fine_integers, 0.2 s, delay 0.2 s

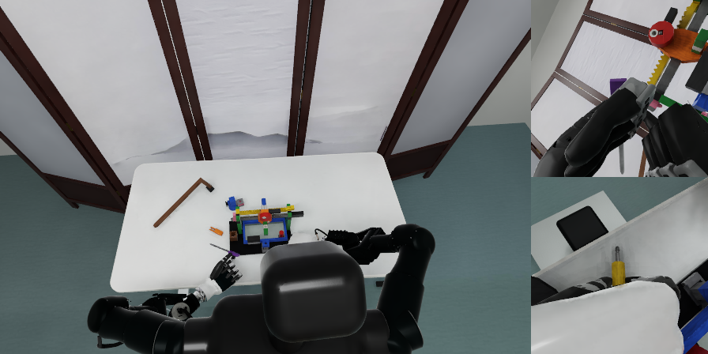R 309 -53 30, -41 38 -83, 54 83 11, 13, tips -18 143 184, -14 176 188, -25 143 149, -46 148 144, -68 151 138. L 316 150 114, 78 -28 56, 41 -44 -79, 15, tips 45 122 189, 45 178 194, 49 130 149, 69 134 140, 89 138 129. Camera -104 41 1182, 57 -2 -82, -4 -100 -1
30884,-5301,2986,-6955,-24928,-3646,1347,-1792,14282,18393,-1368,17602,18827,-2496,14268,14914,-4635,14767,14358,-6771,15062,13810,31614,15003,11384,-8059,8646,-19912,1458,4478,12171,18855,4546,17843,19442,4935,13023,14850,6930,13429,14013,8936,13787,12941

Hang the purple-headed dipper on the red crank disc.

30810,-5571,2741,-7085,-24861,-3619,0,-1791,14273,18398,-1368,17588,18825,-2496,14268,14914,-4635,14767,14358,-6771,15062,13810,31357,13499,11141,-11221,6488,-20027,0,4475,12106,18864,4543,17876,19442,4930,13023,14840,6929,13429,14013,8936,13787,12941
